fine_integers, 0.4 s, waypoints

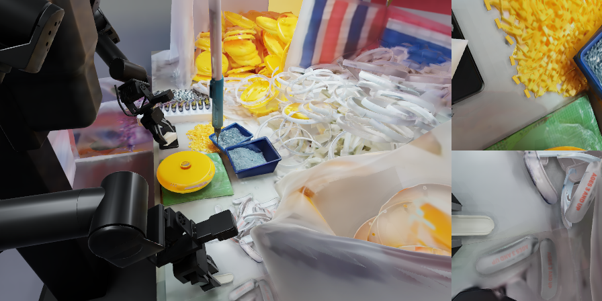R 264 -398 20, 43 -3 -90, -7 -100 1, 27. L 199 198 30, 47 -19 -86, -38 -93 0, 72. Camera 226 -718 613, 18 79 -59, 97 -23 -1
26416,-39795,2044,30415,-997,6911,2742,19931,19840,2999,28868,-5690,7776,7195

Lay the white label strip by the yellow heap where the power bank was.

25693,-39295,4670,30425,-752,7024,3980,19918,20037,6177,28863,-5759,7777,6855
